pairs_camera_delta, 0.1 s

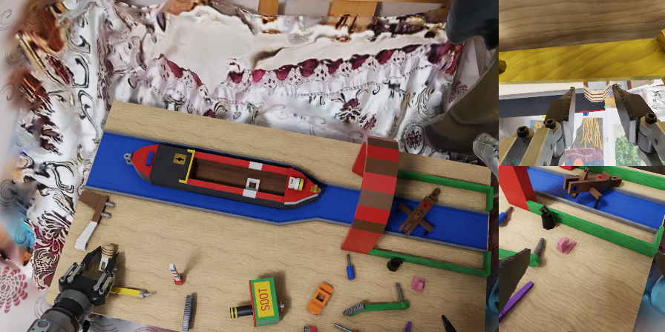R 390 255 1042, -21 -50 84, 97 -22 11, 100. L -281 173 1163, 26 -56 79, -95 -28 12, 33. Camera 1290, 0 -40 -92

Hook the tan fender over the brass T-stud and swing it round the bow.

L: position x=-1 y=-4 z=+3 rotation rx=+0.0 ry=-0.2 rz=-0.4 grip=-33
